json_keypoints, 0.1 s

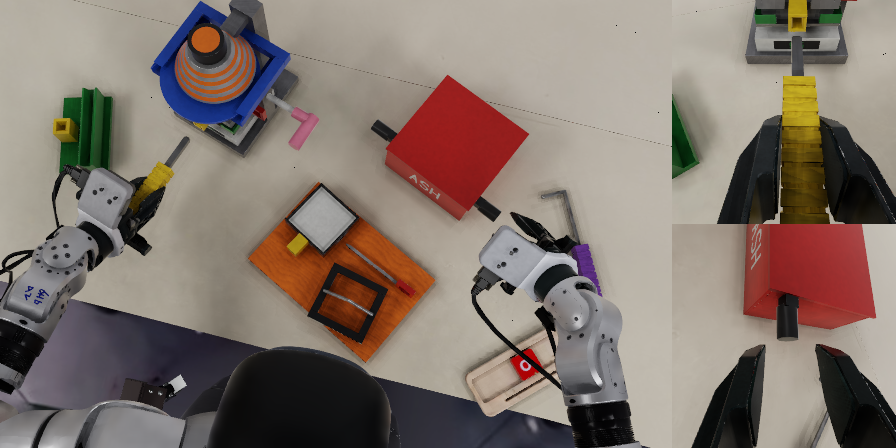R 318 -192 81, 64 45 -62, 77 -39 50, 31. L 282 255 59, 82 -28 -50, -34 -94 -2, 20. Camera 85 -28 911, 23 5 -97, 21 -98 0
{"right": {"points": [241.2, -245.9, 155.6, 298.2, -181.4, 68.1, 337.6, -201.6, 93.9]}, "left": {"points": [183.9, 288.6, 119.6, 275.2, 235.9, 58.9, 288.8, 273.4, 59.9]}}

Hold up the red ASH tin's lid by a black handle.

{"right": {"points": [241.2, -245.9, 155.6, 297.9, -181.1, 68.0, 338.1, -201.8, 94.3]}, "left": {"points": [161.1, 301.5, 125.5, 252.6, 254.8, 62.1, 262.1, 278.9, 63.4]}}
